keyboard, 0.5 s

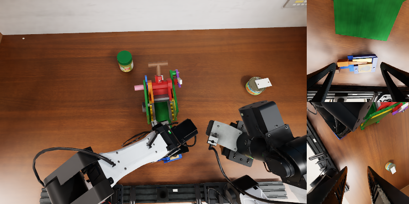R 210 561 97, -16 95 28, 34 -21 92, 45. L 48 749 92, 8 100 2, 96 -8 26, 96. Camera 785, -1 93 36, 100 1 0

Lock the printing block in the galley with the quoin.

L> f10
